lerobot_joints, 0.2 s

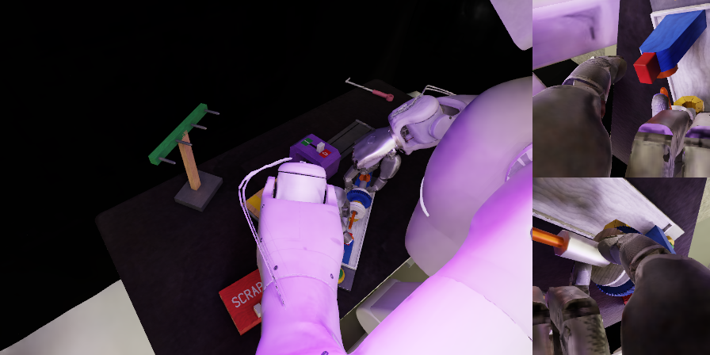R joints 44 -41 22 119 -115 39 -24, 289 29 97, -19 19 -96, -90 -42 9, 14, tips -52 -85 193, -48 -103 193, -28 -77 100, -9 -79 93, 10 -87 83. L joints 24 -75 47 124 -122 33 26, 226 178 133, -41 -8 -91, 71 -66 -26, 37, tips -52 74 198, -51 120 198, -23 75 103, -3 77 97, 16 85 87. Camera 59 525 703, 52 -42 -75, -63 -78 -1
{"right_j1.pos": 44.0, "right_j2.pos": -41.1, "right_j3.pos": 21.7, "right_j4.pos": 119.1, "right_j5.pos": -114.9, "right_j6.pos": 38.8, "right_j7.pos": -23.7, "right_grip.pos": 14, "right_thumb_x.pos": -52.2, "right_thumb_y.pos": -84.5, "right_thumb_z.pos": 192.7, "right_index_x.pos": -47.6, "right_index_y.pos": -102.9, "right_index_z.pos": 193.1, "right_middle_x.pos": -27.7, "right_middle_y.pos": -76.6, "right_middle_z.pos": 99.7, "right_ring_x.pos": -8.9, "right_ring_y.pos": -79.3, "right_ring_z.pos": 93.3, "right_little_x.pos": 9.6, "right_little_y.pos": -86.8, "right_little_z.pos": 82.9, "left_j1.pos": 24.2, "left_j2.pos": -74.7, "left_j3.pos": 47.2, "left_j4.pos": 123.9, "left_j5.pos": -121.6, "left_j6.pos": 32.8, "left_j7.pos": 26.4, "left_grip.pos": 39, "left_thumb_x.pos": -51.6, "left_thumb_y.pos": 73.5, "left_thumb_z.pos": 197.5, "left_index_x.pos": -50.7, "left_index_y.pos": 120.2, "left_index_z.pos": 198.4, "left_middle_x.pos": -22.6, "left_middle_y.pos": 75.3, "left_middle_z.pos": 102.8, "left_ring_x.pos": -2.9, "left_ring_y.pos": 77.3, "left_ring_z.pos": 97.1, "left_little_x.pos": 15.7, "left_little_y.pos": 84.7, "left_little_z.pos": 87.3}

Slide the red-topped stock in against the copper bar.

{"right_j1.pos": 43.7, "right_j2.pos": -41.0, "right_j3.pos": 21.5, "right_j4.pos": 118.7, "right_j5.pos": -115.4, "right_j6.pos": 38.4, "right_j7.pos": -23.3, "right_grip.pos": 0, "right_thumb_x.pos": -52.2, "right_thumb_y.pos": -84.0, "right_thumb_z.pos": 193.1, "right_index_x.pos": -47.5, "right_index_y.pos": -102.7, "right_index_z.pos": 193.0, "right_middle_x.pos": -27.7, "right_middle_y.pos": -76.6, "right_middle_z.pos": 99.7, "right_ring_x.pos": -8.9, "right_ring_y.pos": -79.3, "right_ring_z.pos": 93.3, "right_little_x.pos": 9.5, "right_little_y.pos": -86.9, "right_little_z.pos": 82.8, "left_j1.pos": 24.2, "left_j2.pos": -74.7, "left_j3.pos": 47.2, "left_j4.pos": 123.9, "left_j5.pos": -121.6, "left_j6.pos": 32.8, "left_j7.pos": 26.4, "left_grip.pos": 40, "left_thumb_x.pos": -51.5, "left_thumb_y.pos": 73.6, "left_thumb_z.pos": 197.5, "left_index_x.pos": -50.7, "left_index_y.pos": 120.3, "left_index_z.pos": 198.4, "left_middle_x.pos": -22.6, "left_middle_y.pos": 75.3, "left_middle_z.pos": 102.8, "left_ring_x.pos": -2.9, "left_ring_y.pos": 77.3, "left_ring_z.pos": 97.1, "left_little_x.pos": 15.6, "left_little_y.pos": 84.8, "left_little_z.pos": 87.2}
